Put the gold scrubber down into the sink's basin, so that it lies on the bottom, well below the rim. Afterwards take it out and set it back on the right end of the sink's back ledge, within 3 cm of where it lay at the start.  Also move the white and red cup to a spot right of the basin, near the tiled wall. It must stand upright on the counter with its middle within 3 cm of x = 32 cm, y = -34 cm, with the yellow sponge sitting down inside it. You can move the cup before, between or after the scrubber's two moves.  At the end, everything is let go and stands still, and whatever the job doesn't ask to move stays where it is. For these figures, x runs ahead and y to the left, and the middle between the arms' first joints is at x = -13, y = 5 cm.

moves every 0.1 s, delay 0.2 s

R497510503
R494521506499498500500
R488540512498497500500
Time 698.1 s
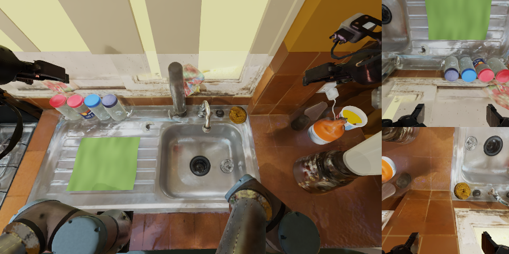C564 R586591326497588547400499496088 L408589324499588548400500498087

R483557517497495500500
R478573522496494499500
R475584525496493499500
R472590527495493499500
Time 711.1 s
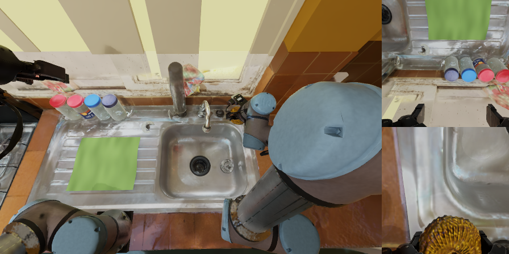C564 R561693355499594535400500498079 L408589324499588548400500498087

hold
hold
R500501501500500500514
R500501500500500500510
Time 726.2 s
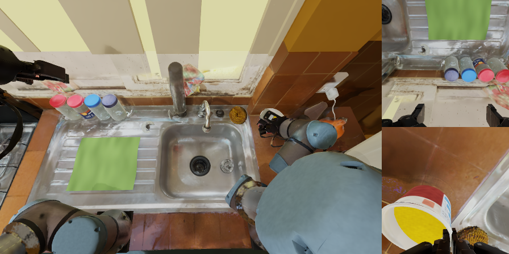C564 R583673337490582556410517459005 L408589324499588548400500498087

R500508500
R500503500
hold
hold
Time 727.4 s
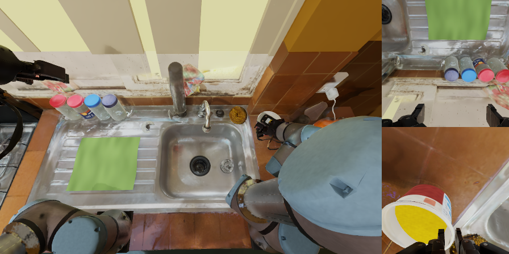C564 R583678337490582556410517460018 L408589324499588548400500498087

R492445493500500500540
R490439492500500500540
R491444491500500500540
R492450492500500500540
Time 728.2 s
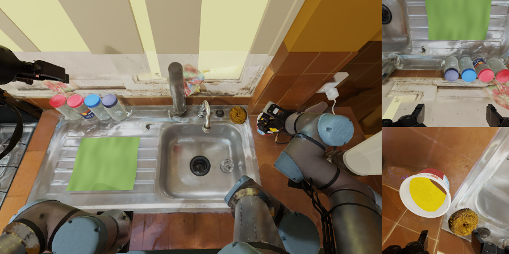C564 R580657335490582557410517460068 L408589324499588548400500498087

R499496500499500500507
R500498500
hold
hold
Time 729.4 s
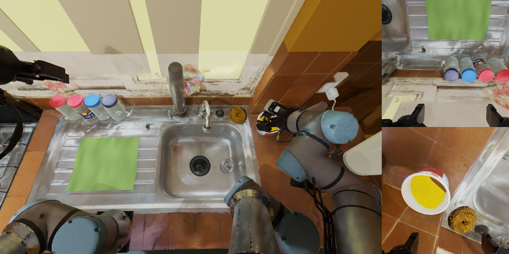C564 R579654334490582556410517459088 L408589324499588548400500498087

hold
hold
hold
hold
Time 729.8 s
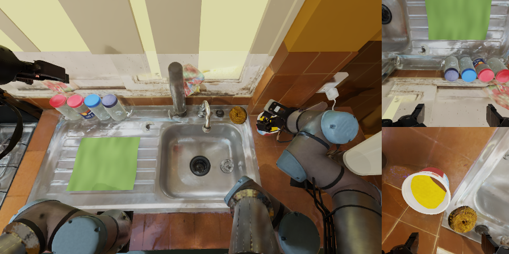C564 R579654334490582556410517459088 L408589324499588548400500498087

hold
hold
hold
hold
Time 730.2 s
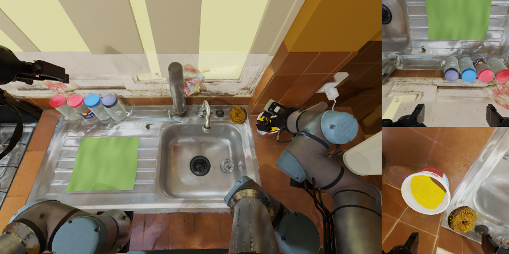C564 R579655334490582556410517459088 L408589324499588548400500498087

done
